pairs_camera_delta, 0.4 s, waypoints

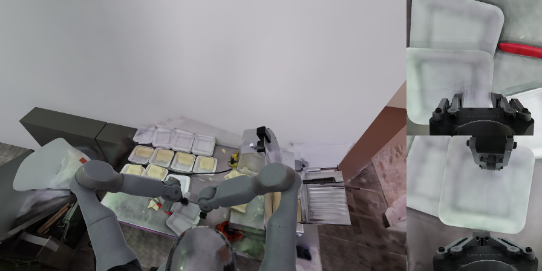R 2 440 1210, -7 54 84, 33 -78 53, 0. L -115 385 1247, 13 47 87, -90 -32 31, 46. Camera 1248, 2 -66 -75

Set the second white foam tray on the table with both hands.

R: position x=+48 y=-63 z=+62 rotation rx=+3.3 ry=-2.2 rz=-5.6 | L: position x=+42 y=-42 z=+45 rotation rx=-0.5 ry=-7.6 rz=-7.9 grip=-1
